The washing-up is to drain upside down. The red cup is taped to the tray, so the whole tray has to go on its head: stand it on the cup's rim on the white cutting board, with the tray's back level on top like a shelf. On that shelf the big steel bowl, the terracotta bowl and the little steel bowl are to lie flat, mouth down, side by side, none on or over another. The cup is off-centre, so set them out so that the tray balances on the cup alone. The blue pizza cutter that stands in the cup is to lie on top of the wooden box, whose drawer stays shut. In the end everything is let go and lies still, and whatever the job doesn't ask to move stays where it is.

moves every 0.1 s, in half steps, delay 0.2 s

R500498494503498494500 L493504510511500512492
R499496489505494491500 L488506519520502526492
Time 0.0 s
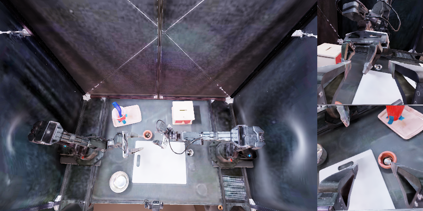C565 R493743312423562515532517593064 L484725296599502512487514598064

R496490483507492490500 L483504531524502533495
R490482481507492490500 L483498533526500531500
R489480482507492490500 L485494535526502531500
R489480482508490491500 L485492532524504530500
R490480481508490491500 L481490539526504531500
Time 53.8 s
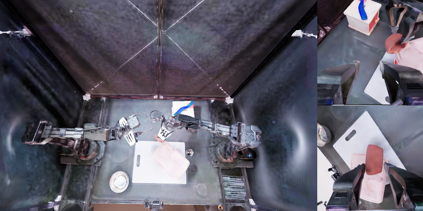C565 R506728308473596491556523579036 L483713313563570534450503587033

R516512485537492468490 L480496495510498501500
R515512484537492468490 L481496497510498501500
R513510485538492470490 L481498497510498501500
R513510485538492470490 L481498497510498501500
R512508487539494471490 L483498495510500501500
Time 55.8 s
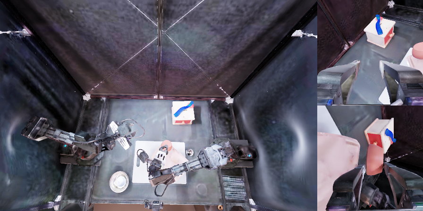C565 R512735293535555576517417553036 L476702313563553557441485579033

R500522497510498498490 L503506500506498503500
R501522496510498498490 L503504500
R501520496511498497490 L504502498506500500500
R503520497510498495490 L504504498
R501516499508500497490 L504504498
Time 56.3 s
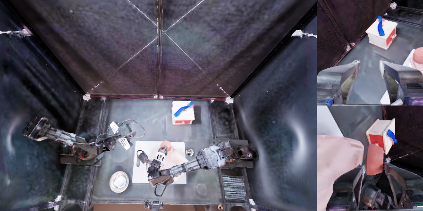C565 R511739293535554577516416552036 L477702314562552559440484578033

R504510498508500500490 L503508497
R503506500508500500490 L503508497
R503504500508498500490 L503508497
R503504497507498498490 L503508497
R501502499507498498490 L500506497
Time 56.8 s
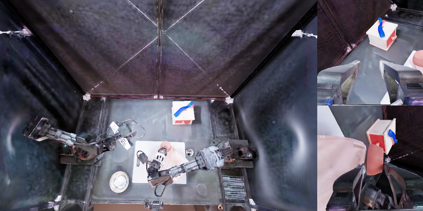C565 R511741293535553577516415551036 L477702314562551559440483578033

R501502499 L499506499
L499504499
L497504500
hold
hold
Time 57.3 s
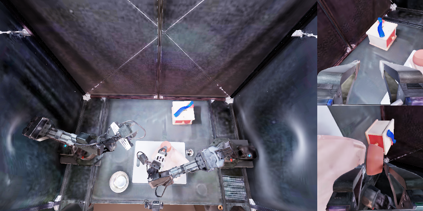C565 R511741293535551579515414549036 L477702313562551559440482578033

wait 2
R500506500500500497490
R500512500501498493490
R503516500501496490490
R503516500502496489490
R501514499501496490490
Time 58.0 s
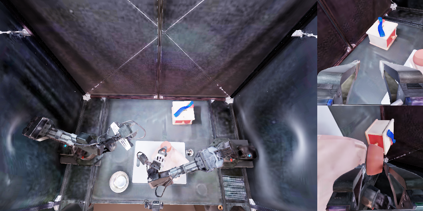C565 R511743293536549580512413548036 L477702313562551560440482578033

R500508500501496493490
hold
hold
hold
hold
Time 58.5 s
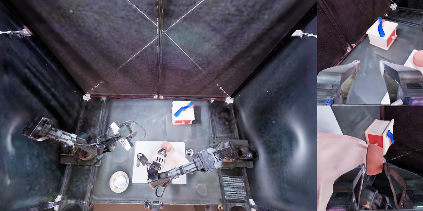C565 R512745292536546581509412547036 L477702313562551560440482578033

R500502500499500499514
R500502500499500499509
R500500500499500499507
hold
hold
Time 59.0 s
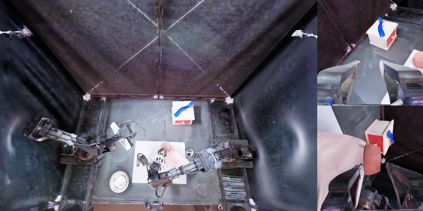C565 R511745292536546581507412547044 L477702313562551560440482578033

hold
R497506492 L503504497504498501500
R493512483 L505504497507496498500
R487508470 L507512493511496499500
R482502460 L508514491514496499500
R492482452490498505500 L509518490517494499500
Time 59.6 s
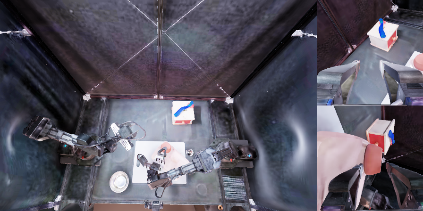C565 R511747291537546581506412547044 L478702313562548562438481576033

R502462450480494504500 L511520491520494499500
R521456465468492506500 L511518491517494499500
R537450480458492511500 L508516494514496499500
R548458503454494512500 L508514494514496499500
R556468518452494511500 L508514494514496499500
